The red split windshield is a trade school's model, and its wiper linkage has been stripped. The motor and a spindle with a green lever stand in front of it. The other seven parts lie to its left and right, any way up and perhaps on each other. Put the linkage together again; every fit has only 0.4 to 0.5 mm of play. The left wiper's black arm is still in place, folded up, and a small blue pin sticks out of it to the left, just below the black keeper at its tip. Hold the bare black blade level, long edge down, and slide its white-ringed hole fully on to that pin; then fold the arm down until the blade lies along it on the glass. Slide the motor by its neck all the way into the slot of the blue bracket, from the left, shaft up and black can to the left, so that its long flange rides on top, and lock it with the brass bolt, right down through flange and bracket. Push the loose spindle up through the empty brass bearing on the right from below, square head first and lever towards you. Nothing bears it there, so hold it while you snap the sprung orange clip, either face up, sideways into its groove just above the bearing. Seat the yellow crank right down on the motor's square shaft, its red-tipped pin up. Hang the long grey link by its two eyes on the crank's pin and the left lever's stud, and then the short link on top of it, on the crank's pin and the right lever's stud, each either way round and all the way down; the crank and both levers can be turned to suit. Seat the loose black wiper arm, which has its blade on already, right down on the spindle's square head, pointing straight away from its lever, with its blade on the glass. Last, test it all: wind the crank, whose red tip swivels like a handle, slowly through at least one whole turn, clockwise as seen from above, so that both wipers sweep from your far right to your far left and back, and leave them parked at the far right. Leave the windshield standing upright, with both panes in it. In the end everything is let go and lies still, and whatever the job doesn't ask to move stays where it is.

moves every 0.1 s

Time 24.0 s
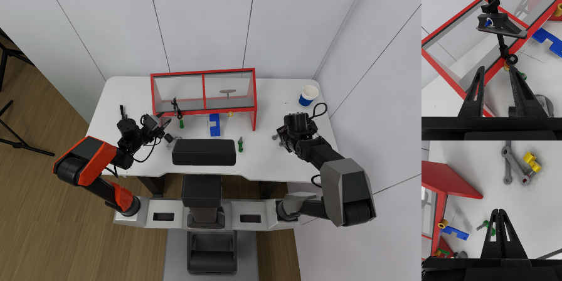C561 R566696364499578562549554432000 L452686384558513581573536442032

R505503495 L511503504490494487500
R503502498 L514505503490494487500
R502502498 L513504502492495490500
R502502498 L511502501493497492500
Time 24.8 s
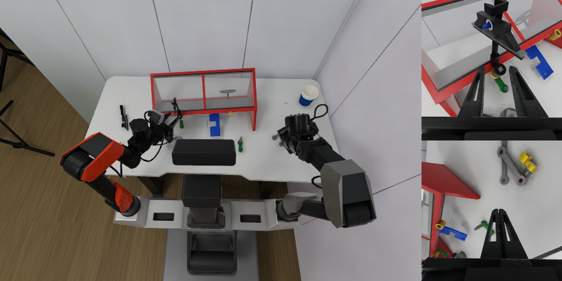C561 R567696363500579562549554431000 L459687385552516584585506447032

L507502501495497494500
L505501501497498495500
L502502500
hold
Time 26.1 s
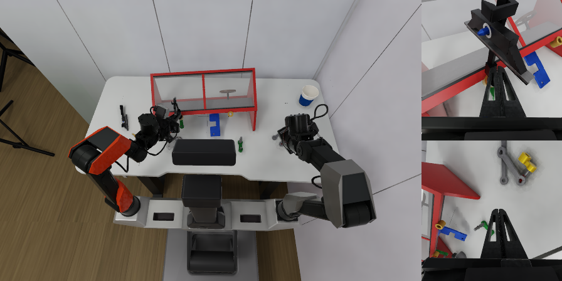C561 R567697363500579562549554431000 L464690390551522583586496449000

L497493509492499498500
L496490510493498498500
L496491512494498498500
L496493512494499498500
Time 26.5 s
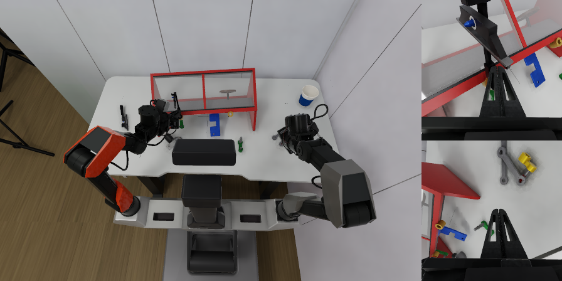C561 R567697363500579562549554431000 L464689392551530580586489449000

L496497511493499499500
L496500510492499500500
L496500507495499500500
L496501507494499499500
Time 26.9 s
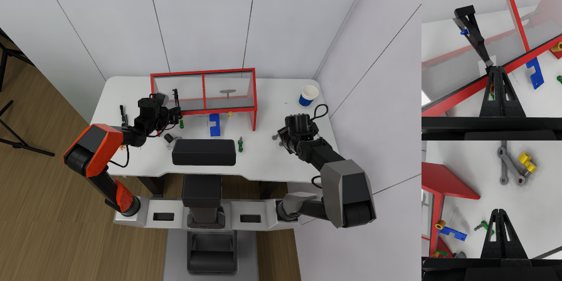C561 R567697363500579562549554431000 L463688395551537577586484451000

L497504506492499499500
L497503506495499500500
L497502504
L497501501
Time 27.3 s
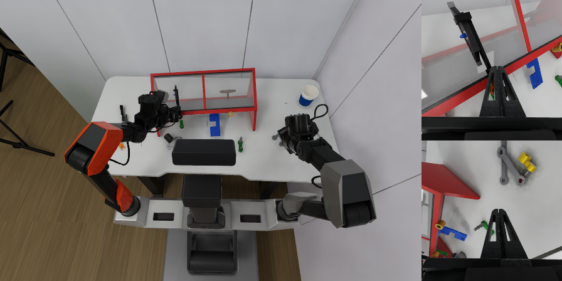C561 R567697363500579562549554431000 L463689396551541576586481452000

L497501501
L497501501
L497501501
L498501501
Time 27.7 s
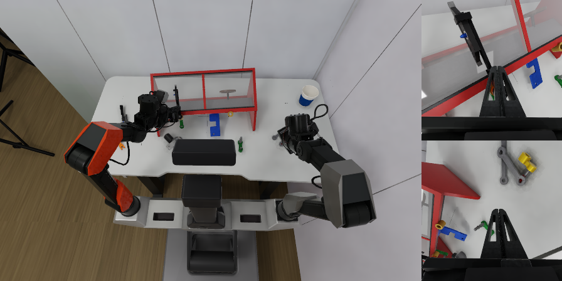C561 R567697363500579562549554431000 L463689396552541575585480452000

hold
hold
hold
L496490491499500501538
L492480482499501501538
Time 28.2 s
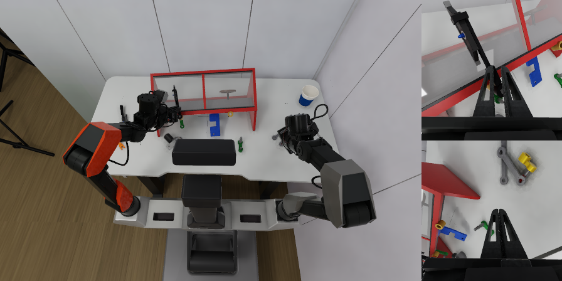C561 R567697363500579562549554431000 L462688394551543574586480453020

L489474482499507505527
L489473488499512509508
L489483495500511511500
L492494497501511512500
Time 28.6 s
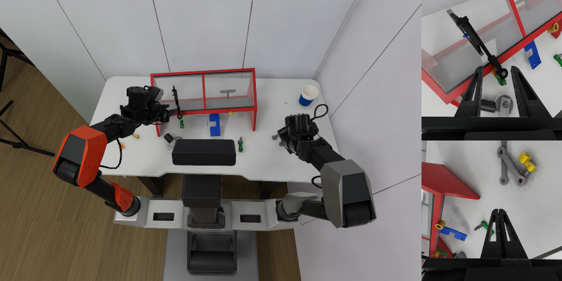C561 R567697363500579562549554431000 L457682390554551567581490443037

L494504497502511513500
L495508498503511514500
L496510497504511514500
L497510497504512513500
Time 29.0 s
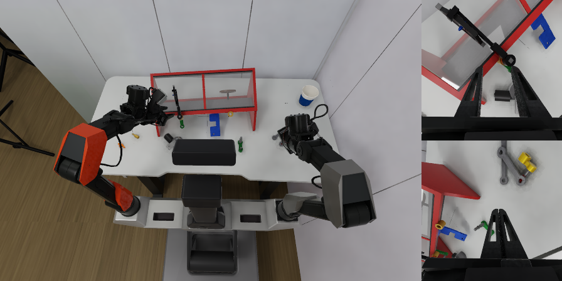C561 R567697363500579562549554431000 L454685389552560561571509430037

L496510496503512512500
L496509497503512512500
L496509497503513512500
L497508496503513512500
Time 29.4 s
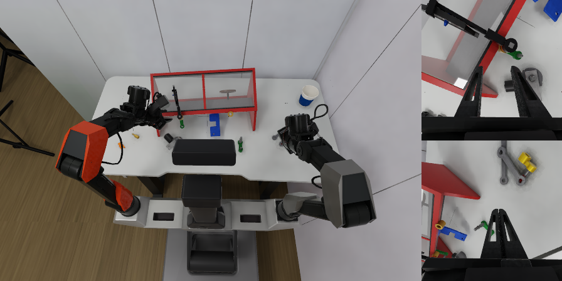C561 R567697363500579562549554431000 L452690387550567555555524420037

L496508496502513512500
L496508496503513512500
L496508496503514511500
L496508495502515510500
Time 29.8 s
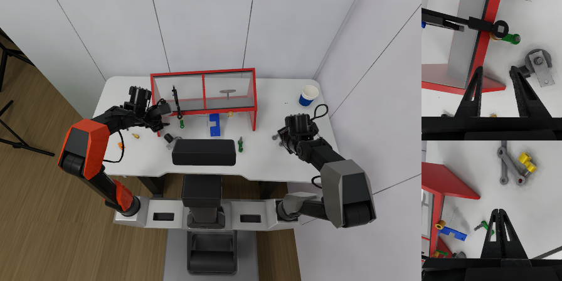C561 R567697363500579562549554431000 L449695385547575547530536412037

L495507496502514510500
L496506496502514510500
L497506495502515510500
L496506495502515509500
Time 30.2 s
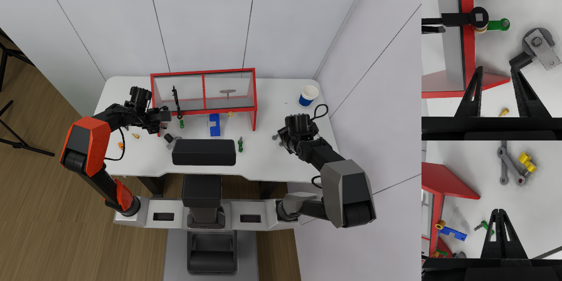C561 R567697363500579562549554431000 L447697383545580540508541409037

L496506495502516508500
L496505495502516508500
L497505495501516508500
L497505495501516508500
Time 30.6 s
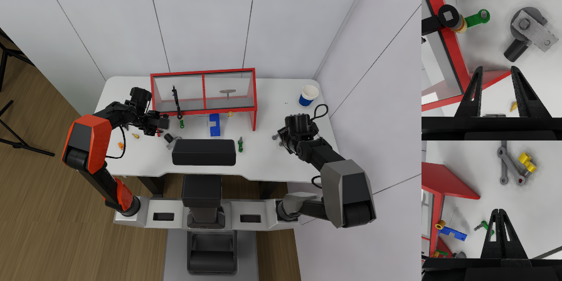C561 R567697363500579562549554431000 L444701380542586530478542412037

L497505495501516507500
L497504494501517506500
L498505494501517506500
L499506495501517506500
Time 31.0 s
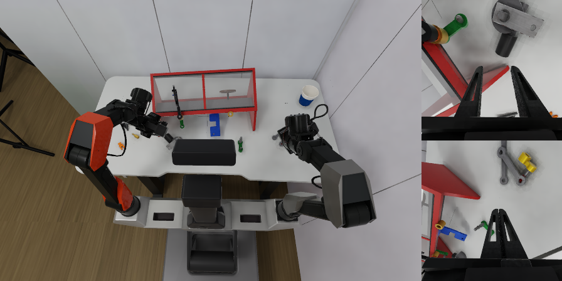C561 R567697363500579562549554431000 L442703377539589521453540421037

L502511494501517506500
L505516494501517506500
L509519495500512505500
L512519495500508503500
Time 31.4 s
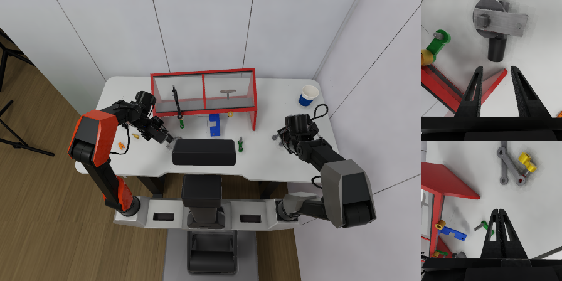C561 R567697363500579562549554431000 L443709376536592515437536431037

L512516497500506502500
L509513497500504502500
L508510498501504502500
L507508497501504501500
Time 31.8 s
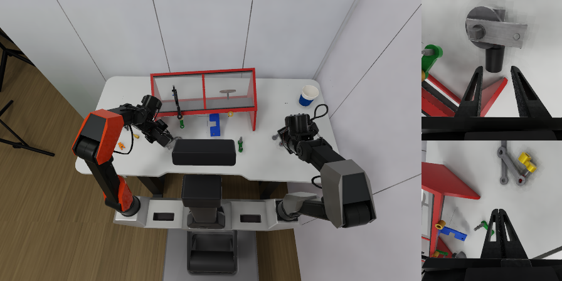C561 R567697363500579562549554431000 L445714375534593514433534434037

L508507498501503501500
L507507498501503501500
L507507498501503501500
L506506498
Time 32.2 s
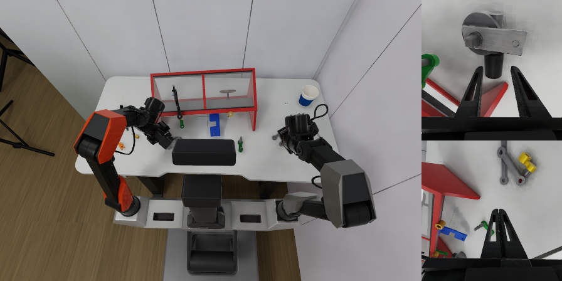C561 R567697363500579562549554431000 L446716375533594514431533436037

L506503499
L505501499
L504500500
L504500500
L503500500
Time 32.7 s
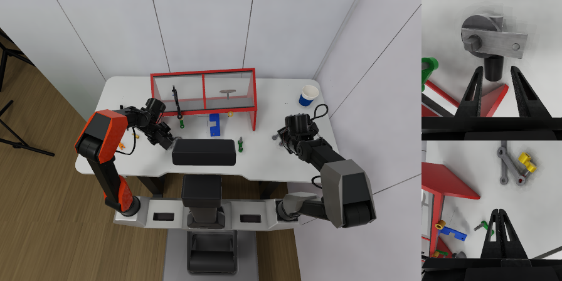C561 R567697363500579562549554431000 L447717374532594513431533436037

L503500500
L503500499
L502500499
hold
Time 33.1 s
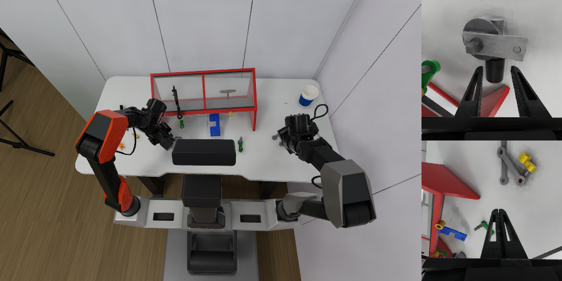C561 R567697363500579562549554431000 L448717374533594513430534437037

hold
hold
L502504501
L504508502
L504510501
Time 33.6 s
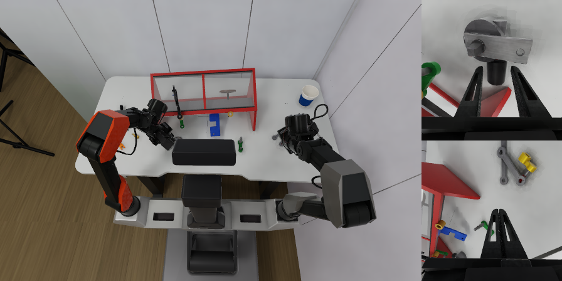C561 R567697363500579562549554431000 L448718375533593514430534437037

L504510501
L503507500
L502506501
L502507501
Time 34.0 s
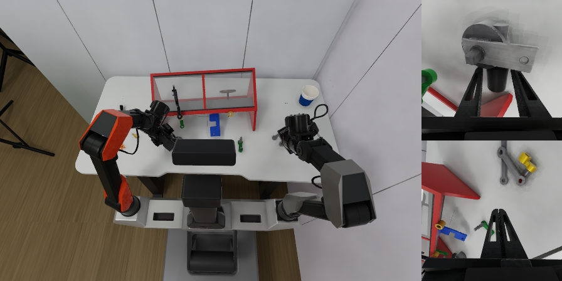C561 R567697363500579562549554431000 L450721375533593514430534437037

L502508501
L502507499
L501503499
hold
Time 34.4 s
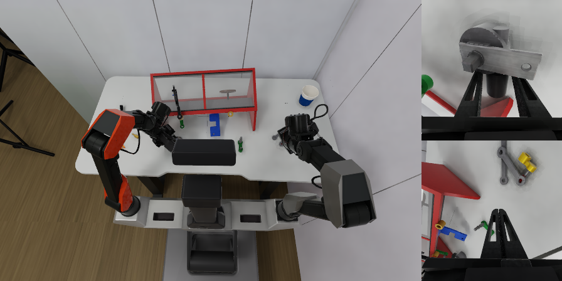C561 R567697363500579562549554431000 L450723375533593514430534437037

hold
hold
L500500500500500499462
L500500500500500499462
L499500501500500500469
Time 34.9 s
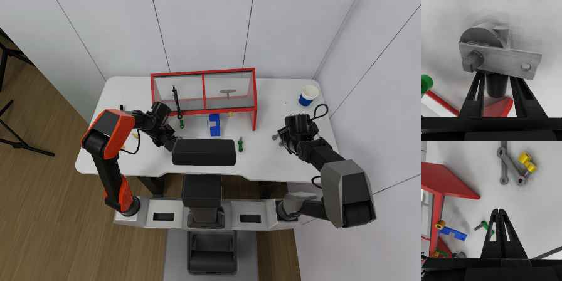C561 R567697363500579562549554431000 L450723375533593514430534437032

L499500501500500500469
L500501500500500499469
hold
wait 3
L501489500500498501490
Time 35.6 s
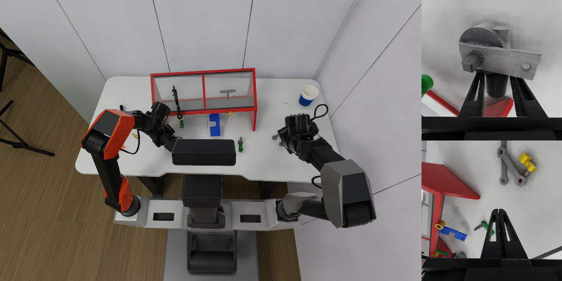C561 R567697363500579562549554431000 L450723375533593514431534436032

L502477500500497502490
L509478501503492505490
L517483503508487506490
L522492497508487506490
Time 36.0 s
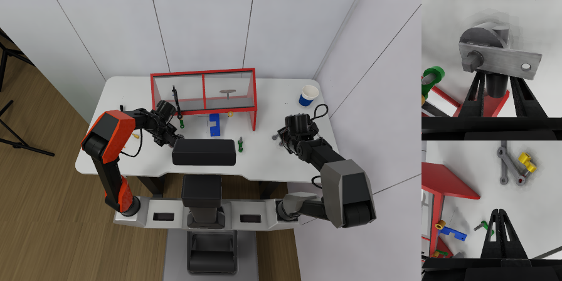C561 R567697363500579562549554431000 L452719375522595520439530426032

L522495496508487505490
L522493496510487503490
L523492496511487502490
L523490494511487500490
